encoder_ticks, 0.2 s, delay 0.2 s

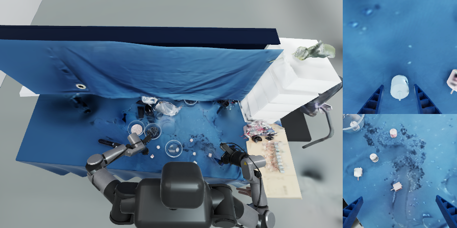R joints 19 -51 -28 -128 101 -82 53, 268 -327 200, 33 37 -87, 74 -68 -1, 101. L joints -42 57 -62 -102 -121 -70 -114, 299 239 29, 1 0 -100, -50 -87 0, 40. Camera 72 7 1363, 38 1 -92, 1 -100 0
2267,1465,1727,591,3201,1117,2646,101,1575,2702,1339,888,666,1247,753,40

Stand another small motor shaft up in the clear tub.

2267,1465,1727,591,3201,1117,2646,101,1563,2704,1318,890,671,1256,745,14
